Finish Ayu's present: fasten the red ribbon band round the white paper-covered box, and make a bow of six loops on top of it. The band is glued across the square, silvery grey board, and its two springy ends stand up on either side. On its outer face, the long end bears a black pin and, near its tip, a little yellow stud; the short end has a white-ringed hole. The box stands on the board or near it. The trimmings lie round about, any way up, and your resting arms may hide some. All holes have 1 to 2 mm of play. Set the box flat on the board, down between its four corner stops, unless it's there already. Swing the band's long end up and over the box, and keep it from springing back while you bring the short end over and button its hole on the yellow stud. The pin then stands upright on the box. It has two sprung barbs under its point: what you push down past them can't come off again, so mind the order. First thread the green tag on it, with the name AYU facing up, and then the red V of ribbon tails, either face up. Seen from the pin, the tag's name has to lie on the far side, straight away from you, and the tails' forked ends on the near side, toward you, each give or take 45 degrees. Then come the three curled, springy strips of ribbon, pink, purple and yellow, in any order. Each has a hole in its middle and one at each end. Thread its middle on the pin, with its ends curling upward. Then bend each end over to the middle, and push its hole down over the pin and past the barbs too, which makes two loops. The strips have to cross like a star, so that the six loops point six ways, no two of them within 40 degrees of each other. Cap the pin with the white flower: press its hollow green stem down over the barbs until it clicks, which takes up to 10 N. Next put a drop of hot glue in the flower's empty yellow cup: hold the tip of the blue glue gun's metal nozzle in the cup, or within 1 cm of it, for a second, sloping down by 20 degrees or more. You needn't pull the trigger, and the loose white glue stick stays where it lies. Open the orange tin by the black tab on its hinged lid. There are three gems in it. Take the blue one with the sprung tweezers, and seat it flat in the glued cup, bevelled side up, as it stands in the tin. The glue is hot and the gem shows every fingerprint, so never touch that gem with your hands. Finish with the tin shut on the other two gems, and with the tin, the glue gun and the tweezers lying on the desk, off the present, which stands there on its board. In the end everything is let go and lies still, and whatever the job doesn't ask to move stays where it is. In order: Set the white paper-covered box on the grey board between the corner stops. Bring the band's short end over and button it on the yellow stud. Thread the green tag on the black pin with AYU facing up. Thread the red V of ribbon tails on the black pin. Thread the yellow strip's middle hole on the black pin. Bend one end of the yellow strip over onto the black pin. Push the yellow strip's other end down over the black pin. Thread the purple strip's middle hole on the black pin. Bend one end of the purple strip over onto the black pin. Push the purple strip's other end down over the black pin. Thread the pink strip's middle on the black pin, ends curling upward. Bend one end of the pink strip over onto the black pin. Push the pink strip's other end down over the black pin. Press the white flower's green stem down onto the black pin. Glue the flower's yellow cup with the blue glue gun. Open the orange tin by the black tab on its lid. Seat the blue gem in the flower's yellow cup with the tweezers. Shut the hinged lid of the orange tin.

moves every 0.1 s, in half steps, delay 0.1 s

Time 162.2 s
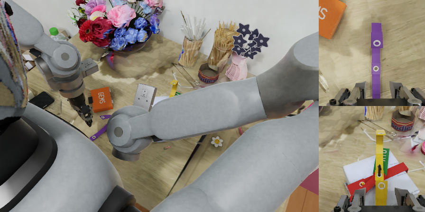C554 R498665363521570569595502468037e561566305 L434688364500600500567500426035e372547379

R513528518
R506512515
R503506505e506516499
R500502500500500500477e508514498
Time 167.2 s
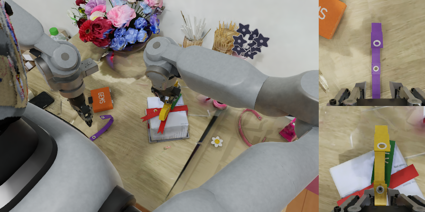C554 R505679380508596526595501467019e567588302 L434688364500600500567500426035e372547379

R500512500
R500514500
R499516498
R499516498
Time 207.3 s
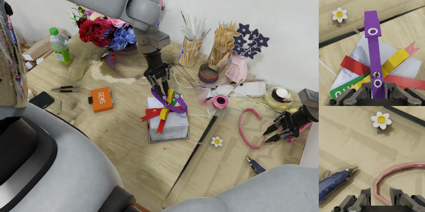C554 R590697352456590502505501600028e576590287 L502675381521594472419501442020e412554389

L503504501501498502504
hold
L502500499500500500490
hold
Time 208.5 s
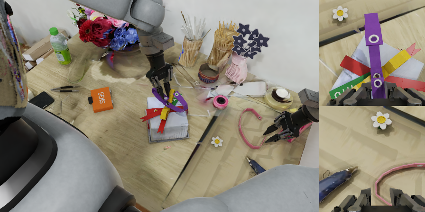C554 R590697352456590502505501600028e576590287 L503675380521594473419500441020e414554388

L504500491500502500504
L506498490
L504498491500500500490
L503500494
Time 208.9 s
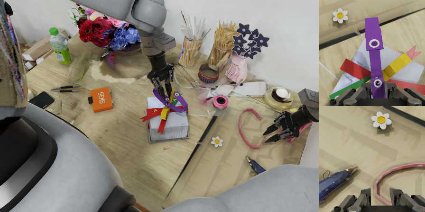C554 R590697352456590502505501600028e576590287 L504675379521594473419501441020e415554388

L500500496498502501504
L501504497
L502508499500500500490
L499506498
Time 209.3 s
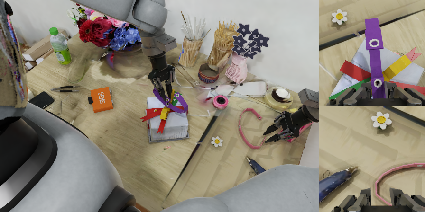C554 R590697352456590502505501600028e576590287 L505675379521594472419500441020e415554388

L499506498500500500504
L497508499
L497508499500500500490
L497508499
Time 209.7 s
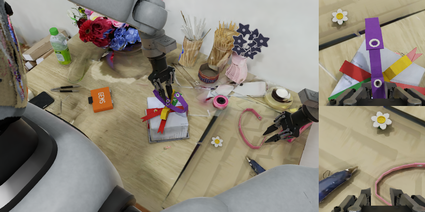C554 R590697352456590502505501600028e576590287 L505676379521594472419500441020e416555388

L497510499500502500504
L497510499
L498510501501500502490
L498512501
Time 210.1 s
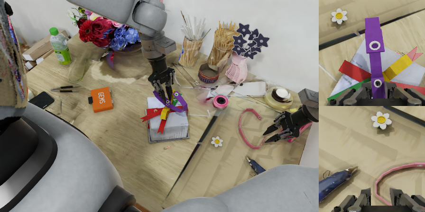C554 R590697352456590502505501600028e576590287 L505678378521594472419500441019e416556389

L498512501500500500504
L498510501
L498510501500500500490
L497512502
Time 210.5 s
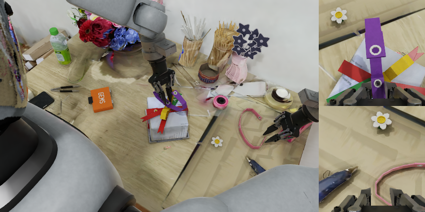C554 R590697352456590502505501600028e576590287 L505679378521594472419501441019e417557389

L497514502501500502504
L497512499
L497510499500502500490
L498510501
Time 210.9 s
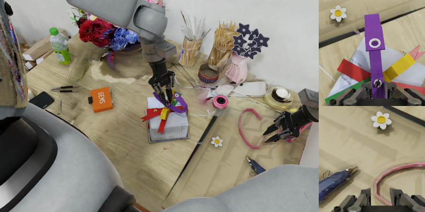C554 R590697352456590502505501600028e576590287 L505681378521594472419500441019e417557389

L498512501500500500504
L498512501
L497508499501500502490
L497504499
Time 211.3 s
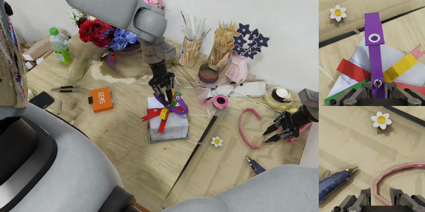C554 R590697352456590502505501600028e576590287 L505682378521594472419501441019e417558389

L497502499500500500504
hold
L498502501500500500490
hold
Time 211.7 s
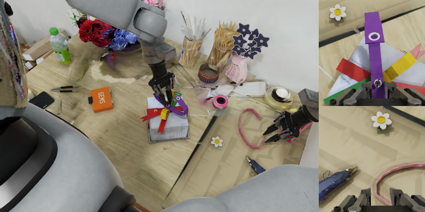C554 R590697352456590502505501600028e576590287 L505683378521594472419501441019e417558389

L497502499500500500504
hold
L500500500500500500490
L500500500
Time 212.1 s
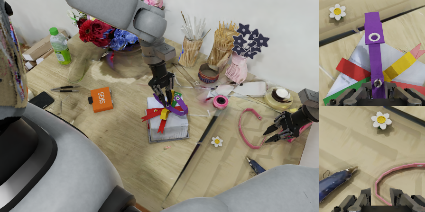C554 R590697352456590502505501600028e576590287 L505683378521594472419501441019e417558389

L500500500500500500504
L500500500500500500514
L500500500500500500509
L500500500500500500506
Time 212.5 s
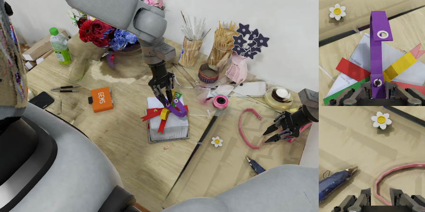C554 R590697352456590502505501600028e576590287 L505683378521594472419501441028e417558389

hold
hold
hold
L496484505
L492466509
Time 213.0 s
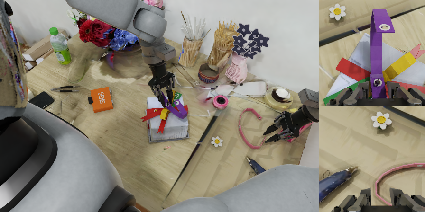C554 R590697352456590502505501600028e576590287 L504682378520594472419500441028e416557389

L493440516497500499500
L493428513495500496500
L501418513493500492500
L501416506492500493500
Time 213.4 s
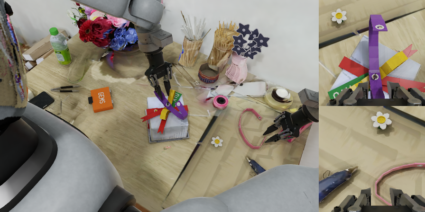C554 R590697352456590502505501600028e576590287 L502669380522592469419499442028e412552387

L521420484503500501516
L538422465513500507516e520454475
L550426435517502509529e545448465
L550434430518502511521
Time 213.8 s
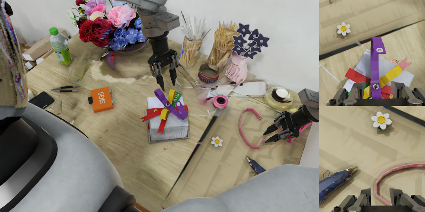C554 R590697352456590502505501600028e576590287 L506656376519594473420499441045e412546384

L532460454511504507514
L511484487
L498498505
hold
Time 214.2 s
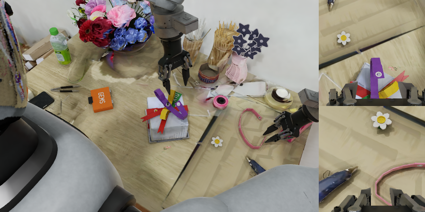C554 R590697352456590502505501600028e576590287 L511649369515597478418499442062e419540379

hold
hold
L502510499503498498483
L502522495508498498483
L498530488509500500488
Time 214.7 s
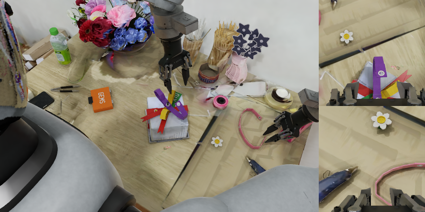C554 R590697352456590502505501600028e576590287 L512651369516597482420502441049e419540379

L497530486508502502500
L496524489
L499524489504500500488
L501528493506500499488e514492492
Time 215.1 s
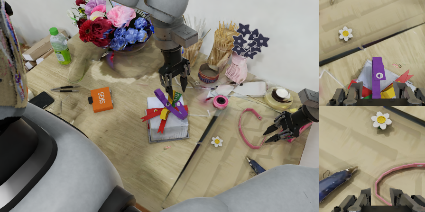C554 R590697352456590502505501600028e576590287 L512655368516598486419505441044e421540379

L497532486507502501492e519492489
L498522492505502502500
L498520492
L502526495
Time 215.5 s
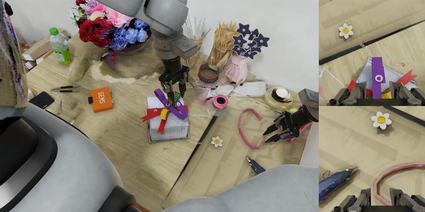C554 R590697352456590502505501600028e576590287 L512660367516598490419507442035e423539378

L500518496
L499506498
L502502499500500500477
L502502499500500500477
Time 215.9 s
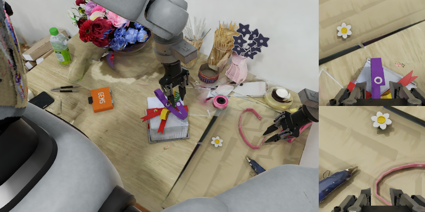C554 R590697352456590502505501600028e576590287 L512663366516598490419507441032e425541379

L499502498500500500484
L499500498500500500493
L499500498500500500493
L499500498500500500493
L495506507492500493490
L490512515482500489490
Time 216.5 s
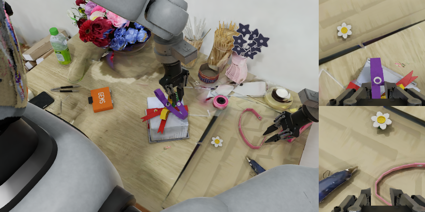C554 R590697352456590502505501600028e576590287 L512663366518598487419507442019e423542380

L486516524481500490504e458530528
L489514520479500491500
L489512522480500489500
L488514523481500490500
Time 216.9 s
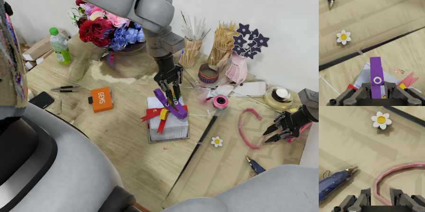C554 R590697352456590502505501600028e576590287 L510666370525593473419505441019e415548385

L493508516490500494490
L496510514490498494490
L497510511486500492504
L493512516486500492500
